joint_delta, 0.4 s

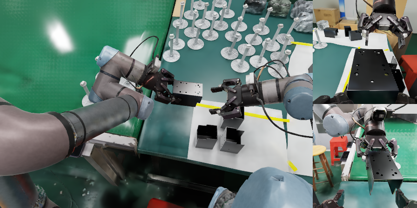R joints 59 -98 124 -84 -35 54, 432 -154 218, 15 85 -50, 98 -18 0, 87. L joints 61 -71 114 -161 -142 -127, 483 -45 192, -12 -83 -55, -99 11 5, 63. Camera 9 8 880, 53 4 -85, 2 -100 -4

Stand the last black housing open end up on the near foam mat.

R500500500500500500501 L479507538419463505460
